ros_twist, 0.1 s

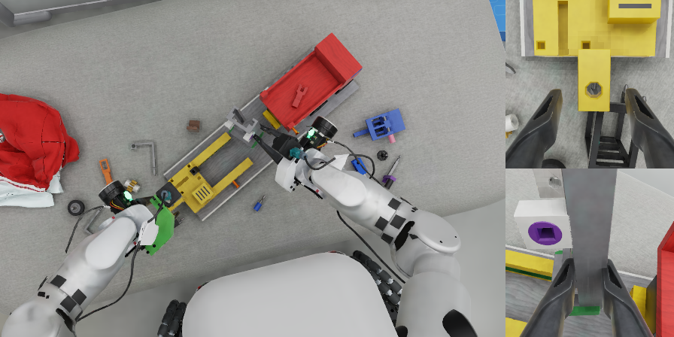R 342 -43 107, 73 60 -33, 65 -76 7, 16. L 255 143 66, 24 -44 -87, -88 -47 -1, 38. Camera 204 9 1023, 9 -3 -100, -22 -97 1

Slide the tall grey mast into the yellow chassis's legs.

right_twist: {linear: {x: -0.039, y: -0.024, z: -0.105}, angular: {x: 0.27, y: -0.09, z: -0.70}}
right_gripper: {position: 0.000}
left_twist: {linear: {x: 0.000, y: 0.000, z: 0.000}, angular: {x: 0.00, y: 0.00, z: 0.00}}
left_gripper: {position: 0.038}
